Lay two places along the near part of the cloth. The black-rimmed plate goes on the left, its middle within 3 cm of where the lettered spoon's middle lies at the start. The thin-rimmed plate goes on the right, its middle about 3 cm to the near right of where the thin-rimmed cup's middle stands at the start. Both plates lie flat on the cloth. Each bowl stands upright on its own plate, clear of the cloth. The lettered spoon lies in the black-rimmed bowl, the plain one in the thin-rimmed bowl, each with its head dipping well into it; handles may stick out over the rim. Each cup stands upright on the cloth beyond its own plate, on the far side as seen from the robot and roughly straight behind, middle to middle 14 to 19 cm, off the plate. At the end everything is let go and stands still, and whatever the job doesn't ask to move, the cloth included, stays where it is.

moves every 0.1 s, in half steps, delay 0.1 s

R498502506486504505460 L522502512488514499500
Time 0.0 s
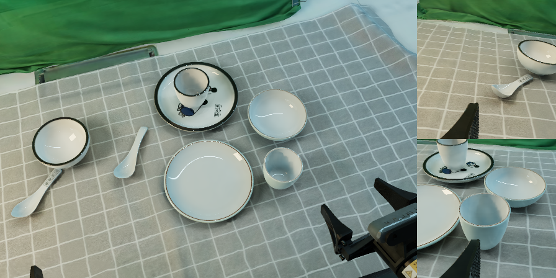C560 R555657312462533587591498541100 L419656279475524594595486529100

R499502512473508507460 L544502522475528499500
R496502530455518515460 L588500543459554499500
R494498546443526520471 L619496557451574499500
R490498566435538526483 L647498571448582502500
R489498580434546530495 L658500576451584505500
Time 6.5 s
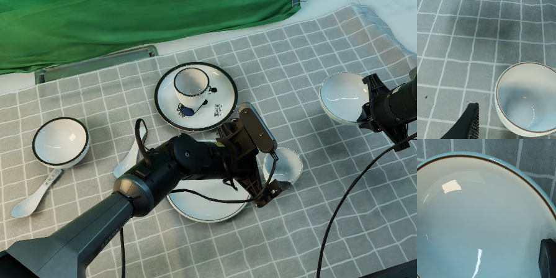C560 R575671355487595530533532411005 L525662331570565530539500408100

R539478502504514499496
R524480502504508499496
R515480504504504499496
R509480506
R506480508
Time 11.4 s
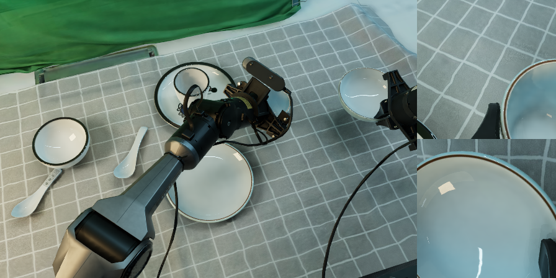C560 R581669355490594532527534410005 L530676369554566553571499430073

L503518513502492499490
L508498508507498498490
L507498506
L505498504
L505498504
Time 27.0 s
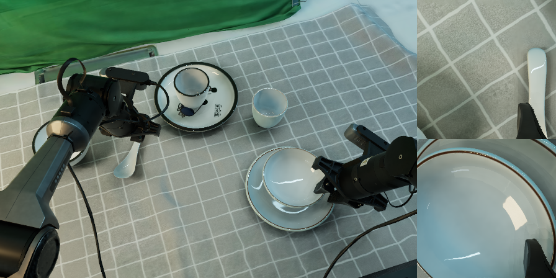C560 R552679323471594517583534456026 L459679355507596526596500472034

R594424602548500468500 L506562510
R606430622550498462500 L505546505
R611432632551498458500 L503538503
R611438632545496456500 L502528501
R608442629541494457500 L501522498
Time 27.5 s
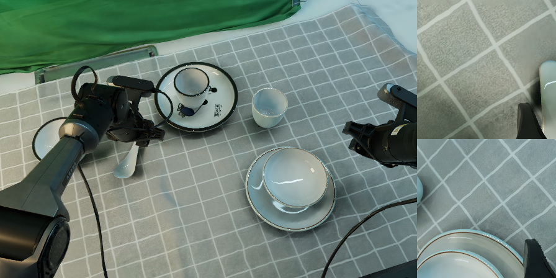C560 R570667342490590543590527465027 L460687358507596525596500472034

R589452607533492461500 L501518496
R570458585530492467500 L501518496
R544470551519494476500 L501518496
R525476530512498487500 L501518496
R514480516508500494500 L501516496498502501467
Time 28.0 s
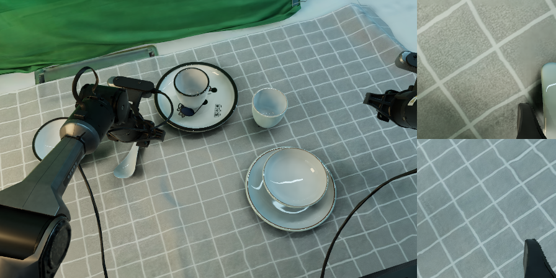C560 R584662359506581558596512474027 L460689358507597525596500472034

R511482513507502496500 L501510496498502499467
R511482513507502498500 L501504498500502500482
R509482513507502498500 L499504498500500500487
R508486510 L499504498500500500487
R505492505 L499504498500500500487
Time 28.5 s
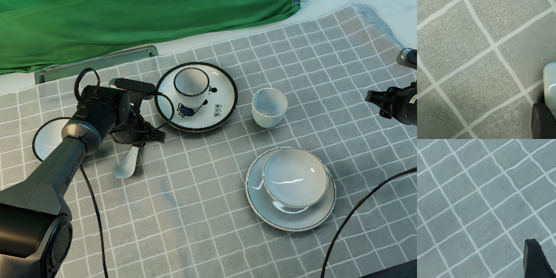C560 R585661360507580559596511474027 L460689358507597525596500471014

R503494503
R502496501
hold
hold
hold
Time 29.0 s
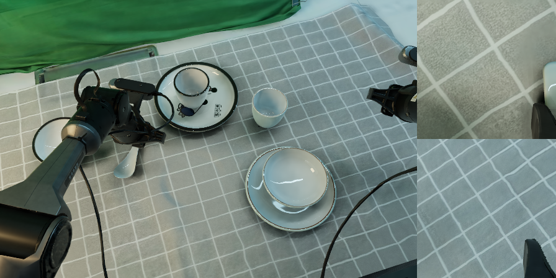C560 R585660360507580560596511474027 L460689358507597525596500471014

hold
L503484497
L505466497
L541446488501506496490
L578424482506512491490
L618414476514520487490
L643408477519522482490
L650418473519524482490
L652426473522524481490
